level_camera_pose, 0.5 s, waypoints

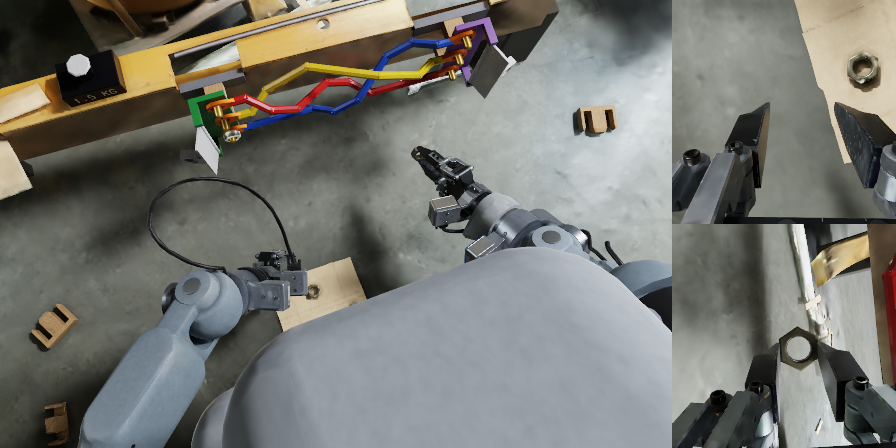R 152 1034 307, -57 44 69, -10 -87 47, 25. L -81 1119 114, 34 90 27, 4 27 -96, 41. Camera 1206, 0 98 17, 100 0 0
R538759327443544569490413547025 L480780279534590527504527404041

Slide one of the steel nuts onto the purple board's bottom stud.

R547752338440522577495403524000 L485787270538593500501500400042
